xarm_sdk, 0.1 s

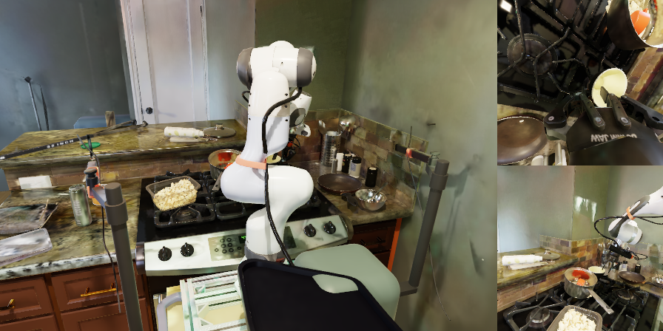R 538 -234 131, 29 18 -94, 83 45 34, 40. Camera -775 261 653, 90 -24 -37, -26 -97 0
arm.set_servo_cartesian([538.2, -233.8, 130.7, 160.0, -0.9, 118.7])
arm.set_gripper_position(386)

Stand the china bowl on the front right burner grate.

arm.set_servo_cartesian([547.8, -235.5, 118.8, 159.7, 0.0, 119.8])
arm.set_gripper_position(381)
